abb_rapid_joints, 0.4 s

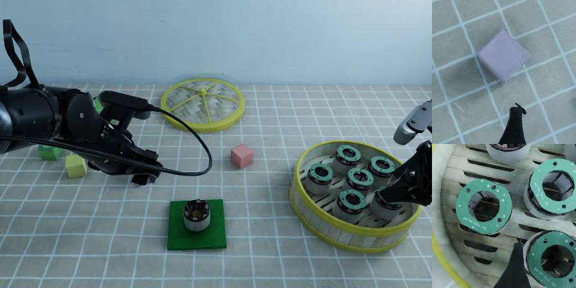R joints -13 100 -68 33 52 -76, 380 -283 97, 32 37 -87, 73 -69 -2, 58. L joints -19 103 -70 -5 34 9, 413 152 95, 43 -19 -88, -40 -92 0, 58. Camera 11 20 514, 75 -1 -67, -1 -100 1
T_ROB_R: MoveAbsJ [-13.4,100.5,-67.6,32.7,51.9,-75.9], vmax, fine, tool0;
T_ROB_R: g_MoveTo 57.6;
T_ROB_L: MoveAbsJ [-19.5,102.6,-70.0,-4.8,34.1,8.6], vmax, fine, tool0;
T_ROB_L: g_MoveTo 57.7;

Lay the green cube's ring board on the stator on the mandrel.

T_ROB_R: MoveAbsJ [-13.8,99.0,-69.6,31.2,55.3,-74.4], vmax, fine, tool0;
T_ROB_R: g_MoveTo 58.8;
T_ROB_L: MoveAbsJ [-10.2,105.9,-74.0,-7.5,34.7,13.2], vmax, fine, tool0;
T_ROB_L: g_MoveTo 58.1;
